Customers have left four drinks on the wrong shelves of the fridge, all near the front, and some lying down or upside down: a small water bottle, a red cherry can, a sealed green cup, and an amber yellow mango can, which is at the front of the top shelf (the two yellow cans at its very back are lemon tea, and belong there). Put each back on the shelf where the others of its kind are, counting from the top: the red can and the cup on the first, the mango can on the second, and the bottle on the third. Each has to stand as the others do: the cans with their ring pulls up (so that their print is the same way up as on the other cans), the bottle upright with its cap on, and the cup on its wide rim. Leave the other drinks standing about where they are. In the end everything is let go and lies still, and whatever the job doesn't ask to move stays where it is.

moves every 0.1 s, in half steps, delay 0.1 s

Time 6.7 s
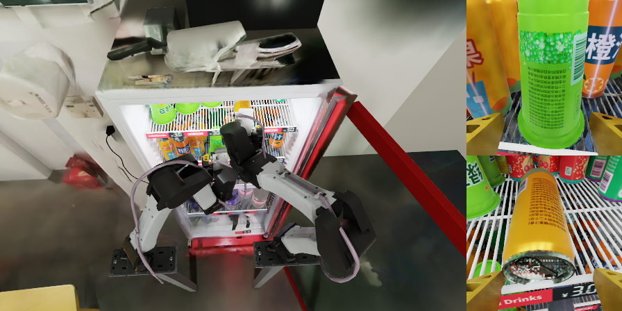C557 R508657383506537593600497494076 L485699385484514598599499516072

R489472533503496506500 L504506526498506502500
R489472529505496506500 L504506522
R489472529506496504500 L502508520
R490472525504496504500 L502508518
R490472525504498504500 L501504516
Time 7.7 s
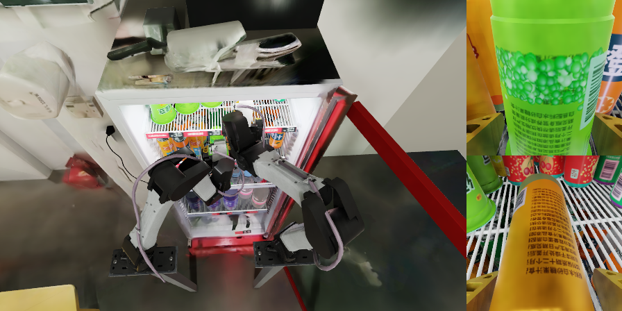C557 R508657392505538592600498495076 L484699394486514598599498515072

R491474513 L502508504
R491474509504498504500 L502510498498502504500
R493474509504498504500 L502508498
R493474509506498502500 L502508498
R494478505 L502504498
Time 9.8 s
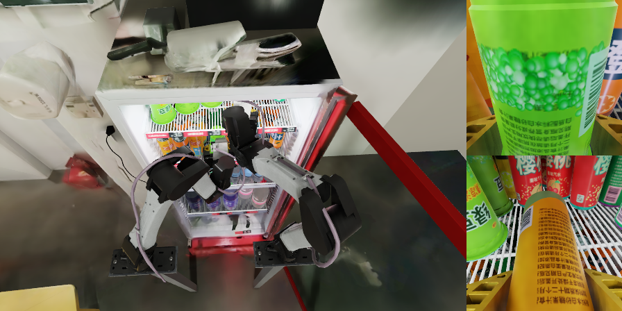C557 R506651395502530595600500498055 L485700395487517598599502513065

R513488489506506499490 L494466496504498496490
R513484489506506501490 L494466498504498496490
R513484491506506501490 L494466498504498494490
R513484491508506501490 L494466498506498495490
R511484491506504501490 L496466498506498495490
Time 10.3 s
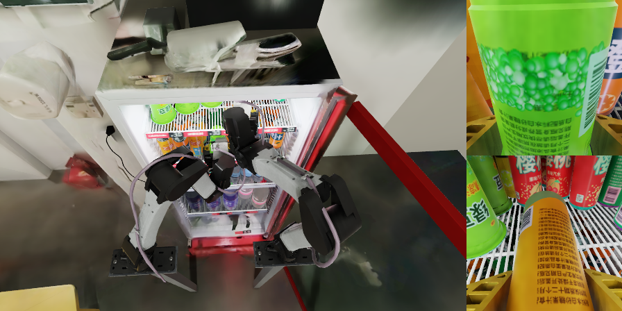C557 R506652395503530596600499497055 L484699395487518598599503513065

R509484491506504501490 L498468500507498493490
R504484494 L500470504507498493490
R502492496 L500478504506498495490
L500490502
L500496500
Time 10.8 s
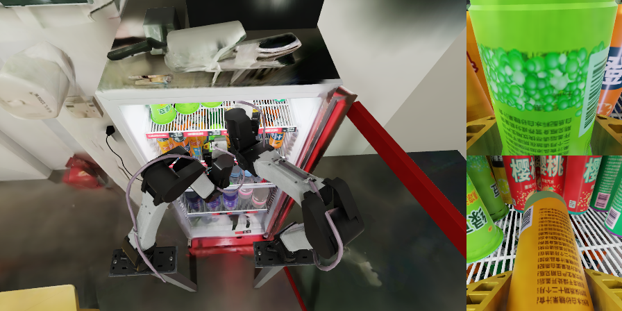C557 R507649394505527596600499495055 L484696395487516598599501513065

hold
hold
hold
hold
hold
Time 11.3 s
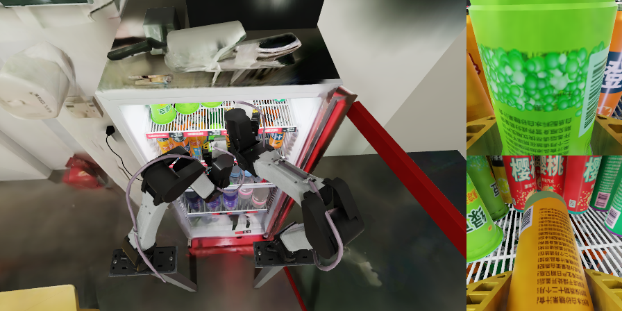C557 R507650394505527596600499495055 L484695395486515598599500514065

hold
R498498480 L504502480
R497496460 L506502458
R497492438 L510502433
R502488428 L513496419
R506488424500506504490 L511488415
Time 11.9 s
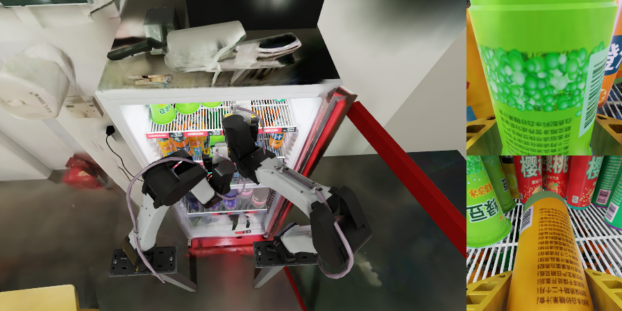C557 R505649386502527596600497499055 L485697388487516598599503513065

R508492424500508504490 L507486414502496494490
R516490427497508512490 L501488422502494494490
R522490432494508520490 L496490427500494496490
R533486443491506533490 L485482441502496496490
R536484453486504543490 L478472450505500492490
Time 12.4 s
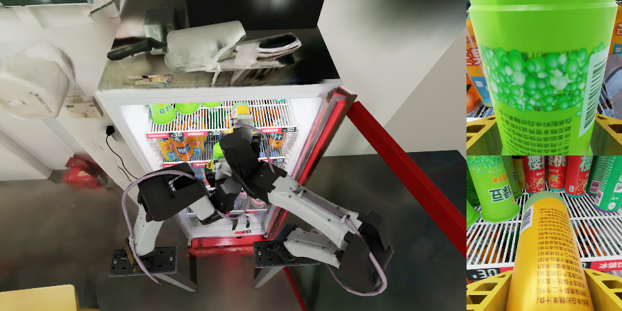C557 R506646370499530595600500501055 L489694371490515598599501510065

R533484461482502549490 L471450461509504491490
R521482468479498552490 L471436465509508491490
R509474483486500545490 L478450474506508497490
R501464486490498543490 L488448477506512502490
R503466486487498539490 L492446477505514508490
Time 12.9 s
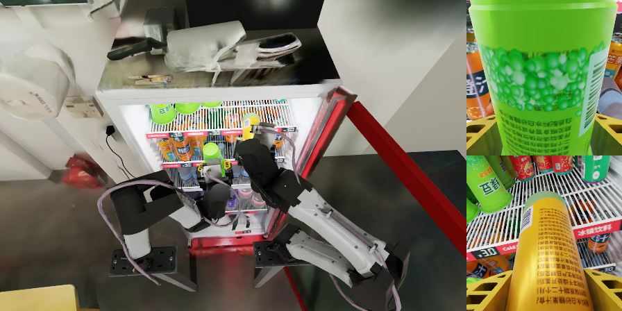C557 R514646360492540591598522499055 L483681365493509599599491508065

R507470485485498537490 L494434475505518508490
R503468490489498531490 L502450482503516508490
R499470490489498531490 L507454485503516512490
R501474488485498531490 L511454487502518518490
R503476484481500533490 L513440485502518518490
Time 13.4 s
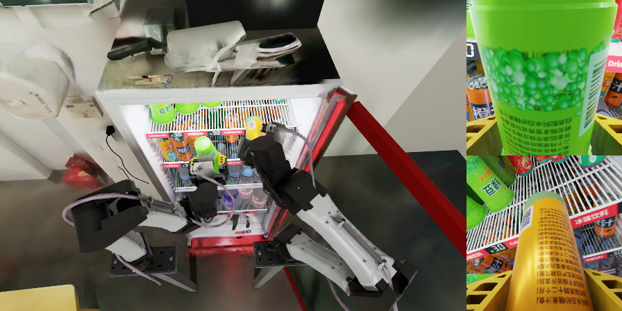C557 R516645357485547587593536497055 L480666361496502600599489504065

R499474490485498531490 L515450489503518514490
R495474490485498531490 L523444492503518514490
R497476486481498533490 L529436494503518516490
R497480484479498534490 L532414497507518513490
R493480483477498536490 L534400501509518507490
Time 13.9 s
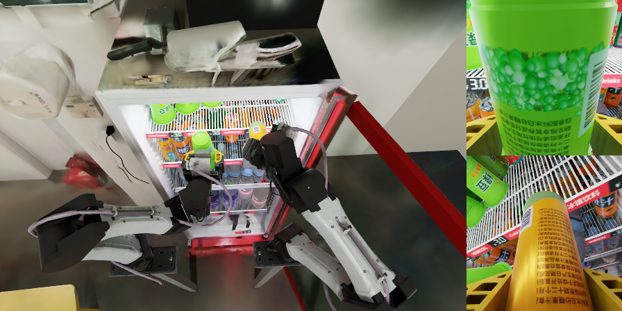C557 R519645353479555581587548490055 L478655359501501600600498499065

R490482481475496538490 L536406503507518509490
R484488481471496538490 L533432517505516510490
R480492480469494539490 L530446529505514508490
R474498480464494541490 L528468551501514506490
R469502481460494541490 L524482570499512506490
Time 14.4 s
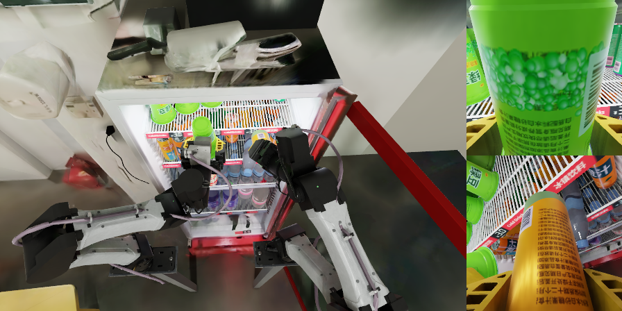C557 R521646349470564571577561478055 L480641361505497600600500495065

R463508483458492543490 L527494585496514506490
R459510483456492542490 L533506589492516505490
R456510480456492542490 L535506587488518501490
R451510482456490540490 L535504585484518497490
R449510484456492540490 L534500577487518493490
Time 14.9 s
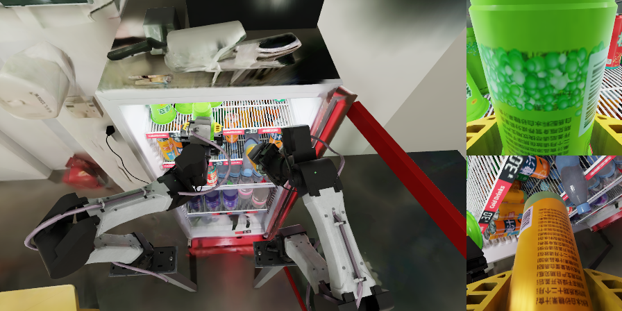C557 R518652345457574552565565461055 L478642377503503600600505497065

R449512482455492538490 L532496571489516491490
R453512484457492536490 L531496561491514491490
R455510482459494535490 L529498555491514491490
R459510484463494531490 L526498548493512493490
R463512483466496527490 L522498544493510493490
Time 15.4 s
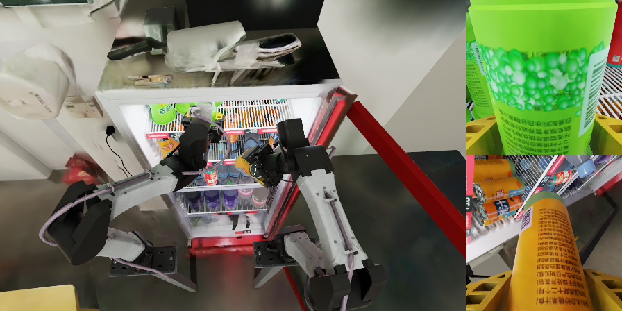C557 R512657343444577532557563448055 L479644388506511599600503494065

R467512483466496525490 L523500538495510494490
R469514481468496523490 L521502534495510494490
R469516481468494521490 L522506528497508494490
R471516482468496521490 L520508522498508496490
R471514484468496521490 L521508518498508496490
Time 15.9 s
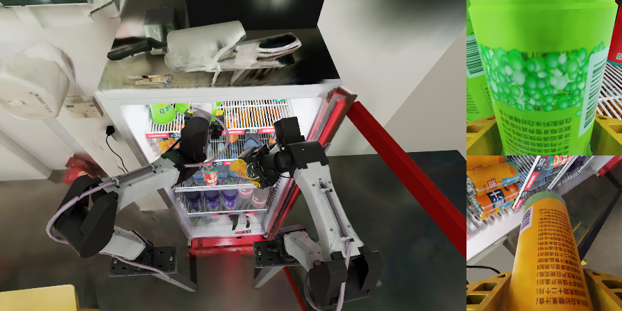C557 R509660343439576524553561441055 L479646392507515599600502493065

R471514482468496521490 L519508518500506496490
R471512482470496522490 L517514515498506496490
R473512482470496522490 L515522515498506496490
R475506484474496518490 L515522513496506498490
R479502486479496516490 L513522511496506498490
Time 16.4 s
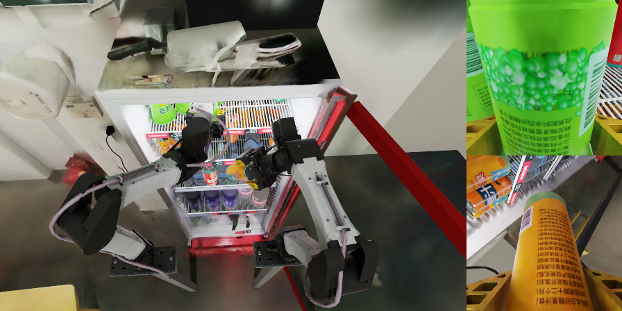C557 R507662342436575517551558436055 L480646393508513599600500492065

R481500486481498516490 L513524509494506499490
R481498486483496517490 L511524509494506499490
R481500486483496515490 L511524509494506499490
R481500486483498515490 L511524509494506499490
R485498487485498513490 L511520509496504500490
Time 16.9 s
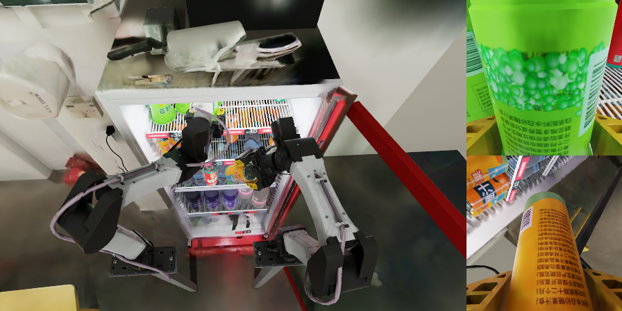C557 R506663342434574514550557435055 L480647394509513599600500491065

R487496489489498511490 L508510505
R491496493493498509490 L506508502
R494496498498498506490 L506508502
L506508502
L506506502
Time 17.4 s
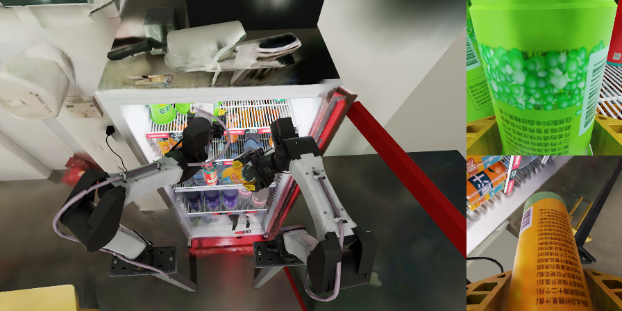C557 R504663340430571509548556432055 L481648394509514599600499491065

L504506500
L504506500
L504506500
L504506500
L504506500
L504506500
L502506500
L502506498
L502506498
L502504500
L500504500
L500506500
L502506500
L502504500498502502520
L500504500498502502520
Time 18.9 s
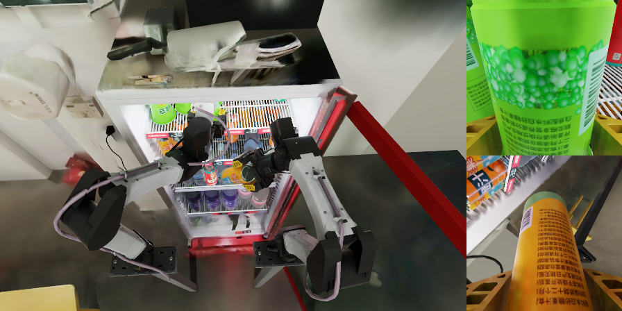C557 R504663340430571509548556432055 L481648395510514599600499490067

L498502478498500502514
L490488457
L478484432504494500500
L473480411504494498500
L470482405504494500500
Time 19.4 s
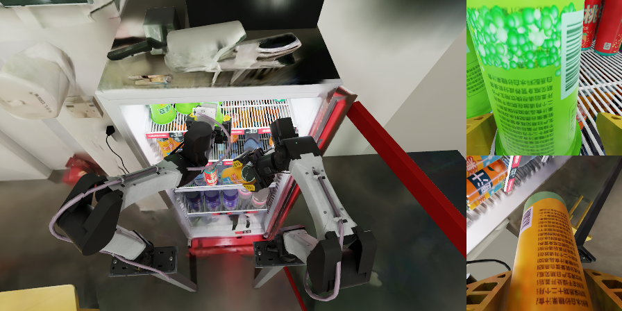C557 R504663340430571509548556432055 L483650389514517598599500486084

L464486409504494502500
L461494420501500512500
L462502433500508518500
L465504441500516524500
L475510442499524530500
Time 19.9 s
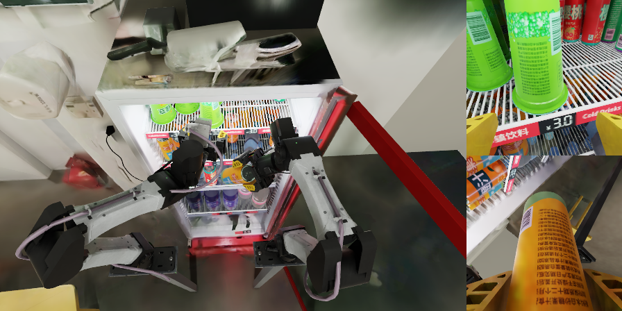C557 R504663340430571509548556432055 L479649373519519596598503480084

L481514438501532532500
L483518436503538534500
L490524431507542537500
L492528431509544537500
L500536428513544535495
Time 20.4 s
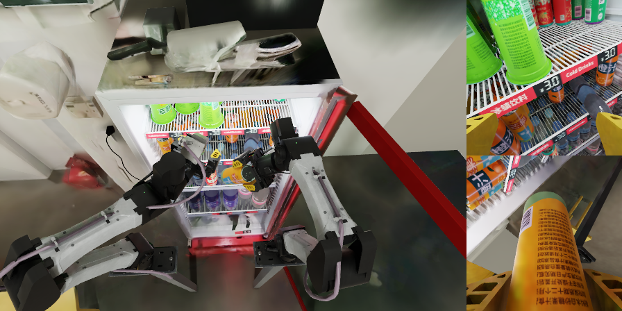C557 R504663340430571509548556432055 L477651360537525589589518458084

L504542426517544534495
L512548429519542532500
L518552431522540530500
L523550442520532528500
L522544454520526524500
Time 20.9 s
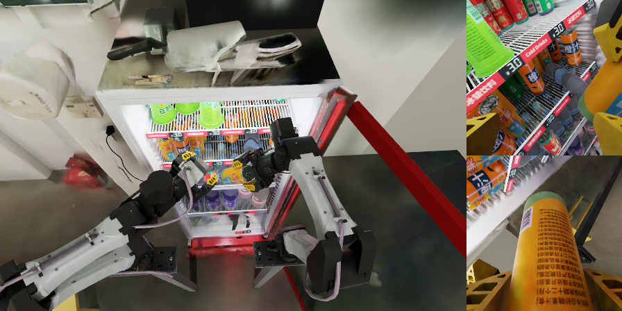C557 R504663340430571509548556432055 L480659346557526578570535437079

L517530467521518518500
L512530475517512517500
L509528483515508515500
L507524489515504513500
L505526492513500513500
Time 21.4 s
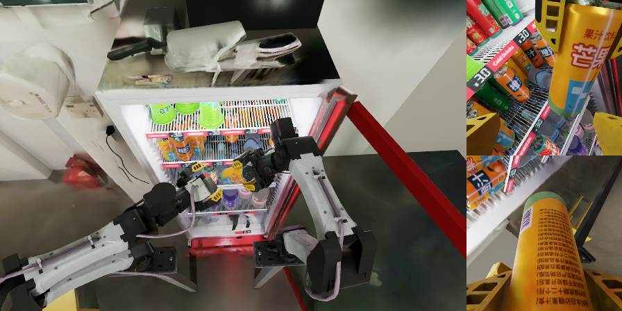C557 R504663340430571509548556432055 L486663339567524570557545431079

L500528496511498515500
L496524500511496513500
L494522499511496511500
L494522499511496511500
L494522499509496511500
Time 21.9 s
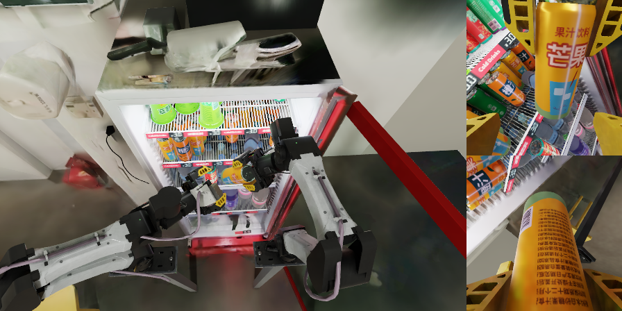C557 R504663340430571509548556432055 L489666337569525568551549430079

L494522499509494511500
L496520500511494509500
L492516503509494509500
L486514505507492509500
L483510507507492507500
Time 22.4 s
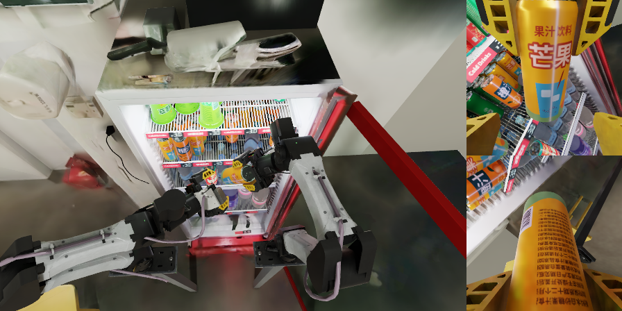C557 R504663340430571509548556432055 L491668336570526567548552430079

L483510507507492507500
L483510507507492507500
L484510505508492505500
L486506505506494504500
L492502503
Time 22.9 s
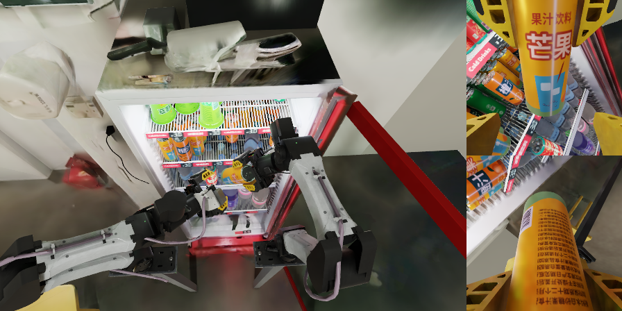C557 R504663340430571509548556432055 L490670336567527569548554431079

L496498502
hold
hold
hold
hold
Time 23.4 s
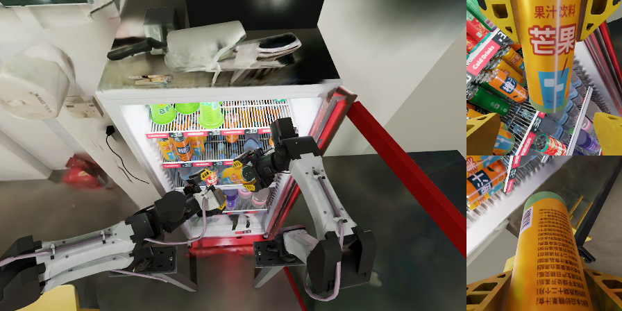C557 R504663340430571509548556432055 L489670337566526570549556433079

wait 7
L511504509
L523504516
L530502523
L532502525
L532488525
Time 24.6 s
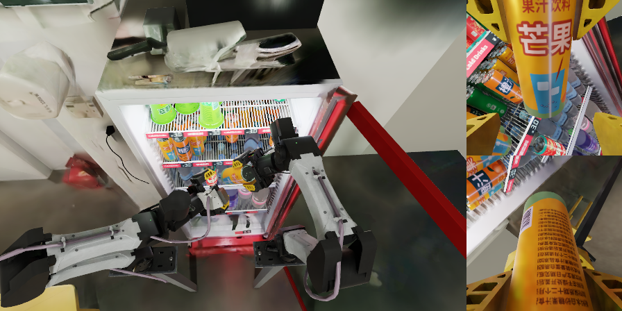C557 R504663340430571509548556432055 L492673338565529570548556432079

L532478527505502492500
L532466529507502491500
L530466527505502492500
L526468524505502492500
L526466524507500491500
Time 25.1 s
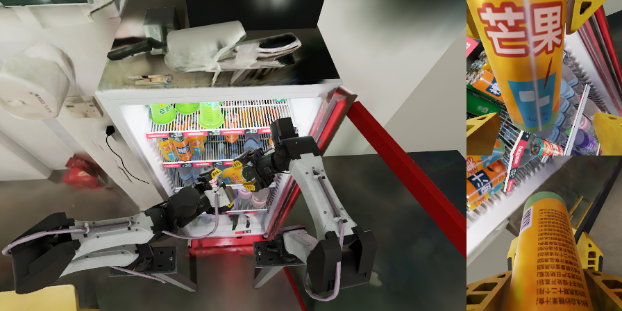C557 R504663340430571509548556432055 L496676341565531569546556431079

L524468524507500493500
L524470524504500494500
L524466524507500493500
L524464524507500491500
L524468524505500492500
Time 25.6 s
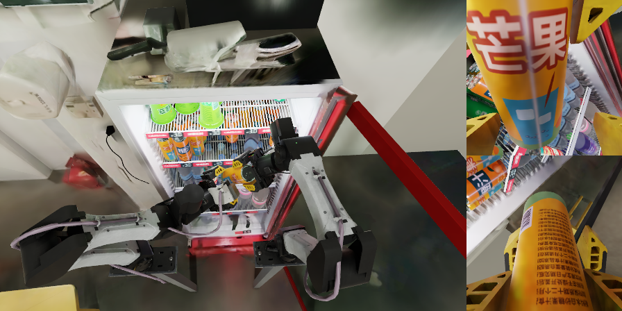C557 R504663340430571509548556432055 L499677343566530569546556432079

L524470524505500492500
L520466522507500493500
L517468517507500493500
L513466515505500492500
L513468515505500492500
